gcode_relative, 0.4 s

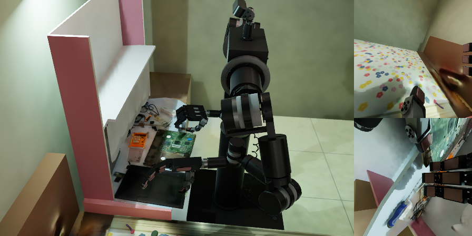R 332 -271 29, 33 82 -46, 94 -27 21, 31, tips -23 90 165, -25 141 168, -40 141 126, -37 161 101. L 274 492 222, 54 2 -84, -54 -76 -36, 122, tips -34 -91 164, 70 -223 214, 66 -250 188, 62 -267 155. Camera 117 1550 1361, 12 -82 -56, -99 -14 0

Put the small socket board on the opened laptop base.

T1 G91 G1 X-0.2 Y-0.2 Z16.5 A0.0 B0.0 C0.0 S30.2
